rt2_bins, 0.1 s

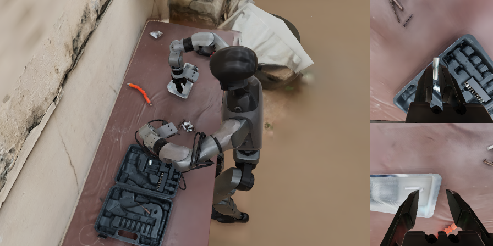R 250 -221 73, -18 1 -98, 16 99 -2, 45. L 262 105 68, -25 -23 -94, -67 74 0, 9. Camera 73 674 1119, 10 -55 -83, -98 -19 1

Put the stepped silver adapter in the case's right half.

0 128 133 128 129 128 130 125 130 133 128 129 128 132 255
